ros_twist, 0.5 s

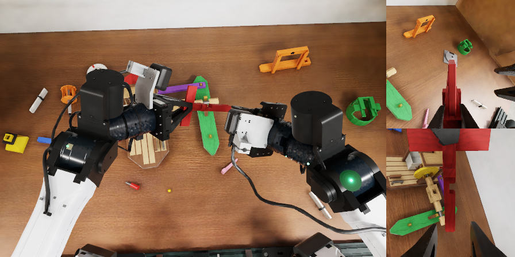R 278 -68 331, 61 58 -53, 76 -24 60, 26. L 300 33 336, 41 -81 -43, -59 -59 55, 11. Camera 19 32 914, 37 -2 -93, -4 -100 0

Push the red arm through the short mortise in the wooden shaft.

right_twist: {linear: {x: -0.023, y: -0.003, z: -0.063}, angular: {x: -0.16, y: 0.06, z: 0.04}}
right_gripper: {position: 0.027}
left_twist: {linear: {x: 0.041, y: -0.004, z: -0.012}, angular: {x: 0.27, y: -0.10, z: -0.06}}
left_gripper: {position: 0.000}
